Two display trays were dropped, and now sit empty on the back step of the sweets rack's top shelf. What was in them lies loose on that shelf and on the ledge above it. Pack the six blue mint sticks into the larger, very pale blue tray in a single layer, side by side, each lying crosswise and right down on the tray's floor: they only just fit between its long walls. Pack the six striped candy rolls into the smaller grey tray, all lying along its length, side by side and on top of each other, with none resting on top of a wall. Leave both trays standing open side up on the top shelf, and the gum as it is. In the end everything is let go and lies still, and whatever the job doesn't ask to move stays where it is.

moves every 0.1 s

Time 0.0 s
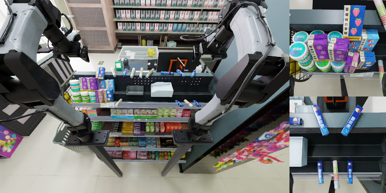C545 R578559381501588547600500499098 L417559379499588547600501501098

L508504504500500500489
L516508509500501500489
L535517518499502500483
L546523525499502500488
L557528533499502499482
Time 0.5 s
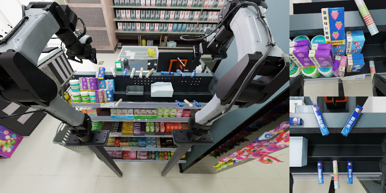C545 R578559381501588547600500499098 L430564384504589546600500492074

L559532539498501499488
L561533542499500500483
L562532543500500500488
L560530540500499500483
L557526539501499499488
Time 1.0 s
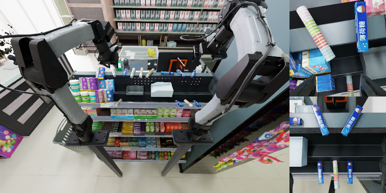C545 R578559381501588547600500499098 L458579397507592540598500482046

L545516534503498499494
L535508528504497499500
L518500518504496499500
L507496511504496500500
L501495506503497500500
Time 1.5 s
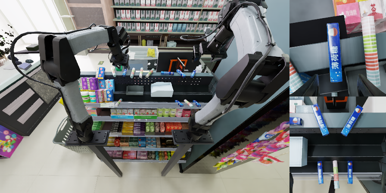C545 R578559381501588547600500499098 L469584405509591541598499483043

L500496504502498501500
L500496503
L500496502
L500498502
hold
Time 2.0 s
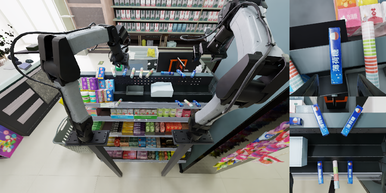C545 R578559381501588547600500499098 L469583405508590543599499484043

hold
hold
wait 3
L500510504499499500500
L500521509499497500500
L500528513499497500500
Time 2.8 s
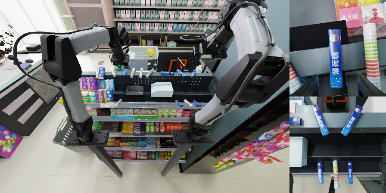C545 R578559381501588547600500499098 L469585407507590543599500485043

L499533515
L498529513
L499523511
L498516509
L497513508
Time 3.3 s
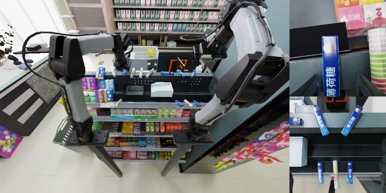C545 R578559381501588547600500499098 L471593410506590542599500486043

L496510505
L495510503
L494509501
L494509501
L494509500499499500487
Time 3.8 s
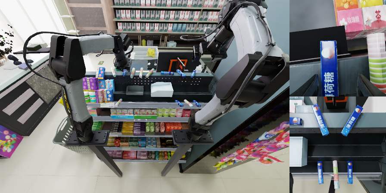C545 R578559381501588547600500499098 L471594411507590543599499486040

L493509500499498500487
L494507500499499500492
L497502501
hold
hold
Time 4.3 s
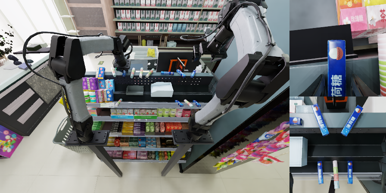C545 R578559381501588547600500499098 L470596412506590543599500487030

L501500499500500500481
L501500499500500500481
L501500499500500500490
L501500499500500500494
L501500499500500500494
L501500499500500500494
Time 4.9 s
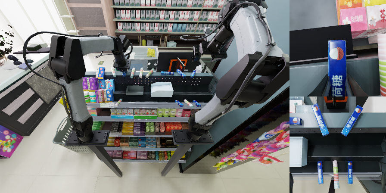C545 R578559381501588547600500499098 L470596412506590543599500487018

L491486503500500500482
L480472508
L493461503
L512456496
L539467480500501501490
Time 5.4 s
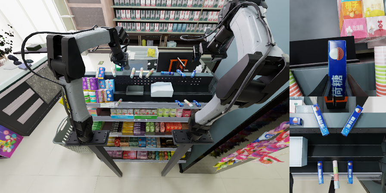C545 R578559381501588547600500499098 L469584414507589546599498489018

L556479470499500501490
L568484462500497502490
L572483462502493501490
L572488462504490501490
L568495461504488501490
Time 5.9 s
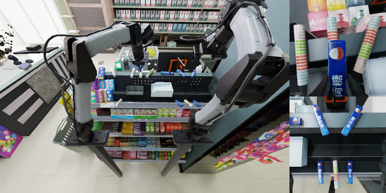C545 R578559381501588547600500499098 L501578398510588547599497484018

L557512465503488502490
L549523470503487502490
L534537482503488503490
L527543493504489501490
L516537504504491500490
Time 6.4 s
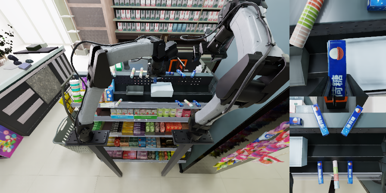C545 R578559381501588547600500499098 L521592385503588547600500492018

L511532511504494500490
L508520513504496499490
L506513511504497499490
L503506508504497500490
L500502507503498501490
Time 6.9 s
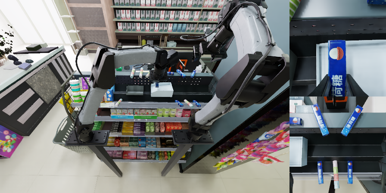C545 R578559381501588547600500499098 L525599387504587549600498495018

L498502505503498502490
L497502504502498502490
L497502504502498503490
L496502503502499503490
L497502503
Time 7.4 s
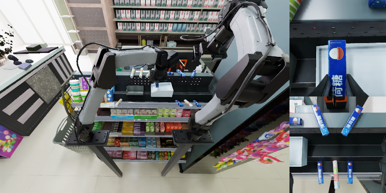C545 R578559381501588547600500499098 L524600388503586550600499496018

L498500502
hold
hold
hold
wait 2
L494510499499500500504
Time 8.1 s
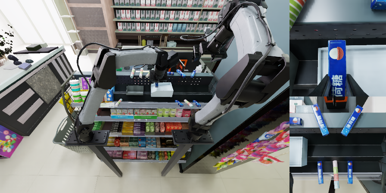C545 R578559381501588547600500499098 L524600389501586551600500497018

L489520499
L487525499
L491514501501500496490
L501492502503501492490
L505482498503501491504
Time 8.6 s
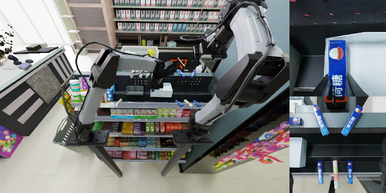C545 R578559381501588547600500499098 L519613387495587548600506498018

L506480498503501493500
L505481498502501493500
L504482499502501494490
L504482499502501494490
L504482498502501494504
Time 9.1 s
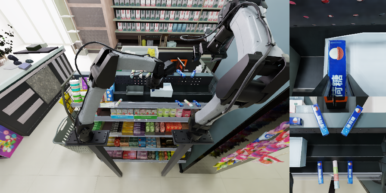C545 R578559381501588547600500499098 L519613387497587549600505498018

L504482498502501494500
L503484499501501495490
L503490499500501496490
L502499499499500499504
L501504499
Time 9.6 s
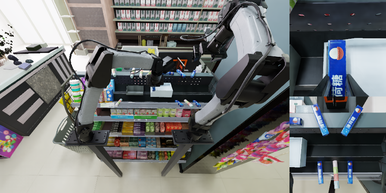C545 R578559381501588547600500499098 L520607387502586551600499497018

L500504499499500501490
L499504500
L500504499499500501504
L500504500
L500504500499500501490
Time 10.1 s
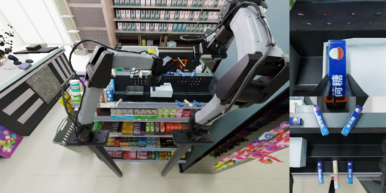C545 R578559381501588547600500499098 L520607387502586551600499497018

L499504500
L500503500500500501504
L500503500
L500503500500500501490
L499503501
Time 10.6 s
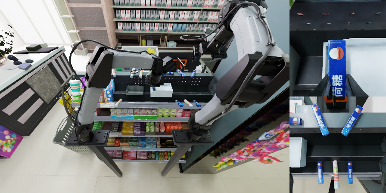C545 R578559381501588547600500499098 L520607387502586551600499497018

L500503501500500501504
hold
L500500500500500500490
hold
L500498501500500500504
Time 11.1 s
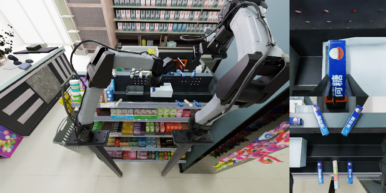C545 R578559381501588547600500499098 L520609387501587550600500497018

L500498500
L499499499501501499490
L497500497
L496500497501501500504
L496497497
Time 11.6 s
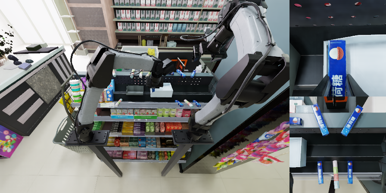C545 R578559381501588547600500499098 L519610387500587549600501497018

L499497499
L499501500500501499490
L498503500
L498504500498501499504
L498505499496501499500
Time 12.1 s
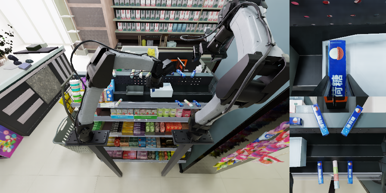C545 R578559381501588547600500499098 L519611386501587549600501497018

L497506499495501499490
L496506500495501499490
L495505500495501500504
L496504500496501500500
L497503499497501500500
